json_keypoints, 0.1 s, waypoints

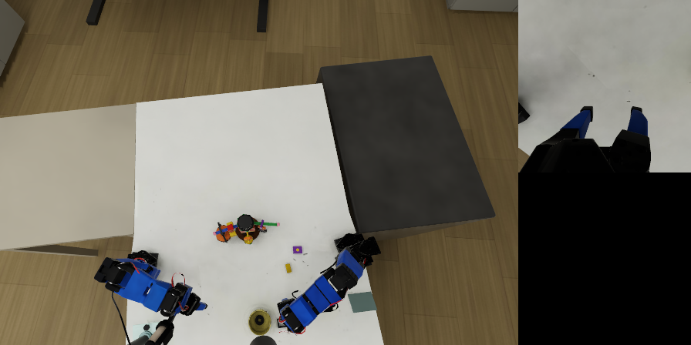R -129 -101 34, 1 -1 -100, -98 -22 -1, 22. L -85 148 93, -2 -3 -100, -58 -82 4, 45. Camera -25 -43 894, 33 -1 -94, -8 -100 -1
{"right": {"points": [-130.5, -99.7, 153.6, -108.5, -96.6, 33.8, -149.5, -105.6, 33.5]}, "left": {"points": [-82.0, 151.3, 213.0, -103.2, 121.1, 94.3, -66.0, 174.0, 91.9]}}

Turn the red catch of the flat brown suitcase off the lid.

{"right": {"points": [-140.3, -97.9, 180.1, -118.0, -94.7, 60.3, -159.8, -103.9, 59.9]}, "left": {"points": [-82.2, 150.7, 212.9, -103.0, 120.1, 94.1, -66.1, 174.2, 91.8]}}
